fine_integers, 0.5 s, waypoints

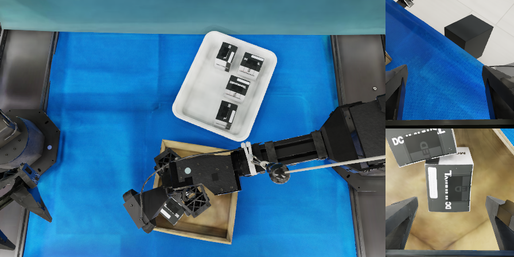R -99 26 88, 1 1 -100, 80 60 1, 65. L -198 298 246, -63 -54 -56, -65 76 -1, 70. Camera -161 6 800, 28 0 -96, 2 -100 1
-9897,2580,8807,13999,28049,172,6535,-19785,29760,24585,7515,-20597,4147,7020

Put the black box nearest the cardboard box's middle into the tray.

-10178,2278,5135,13975,27882,-29,6636,-19785,29754,24589,7503,-20592,4151,7020
